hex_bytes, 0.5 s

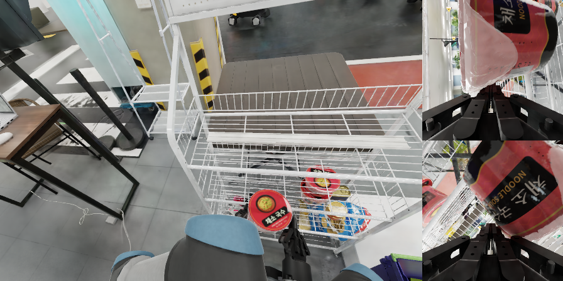R 146 656 166, 21 7 98, -63 -75 19, 2. L 5 658 221, 51 26 82, -13 97 -22, 1. Camera 1400, -14 75 64, 98 19 0

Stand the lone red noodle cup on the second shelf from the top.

8328C09197A286B7FEFB271078C8628047857E1FE7
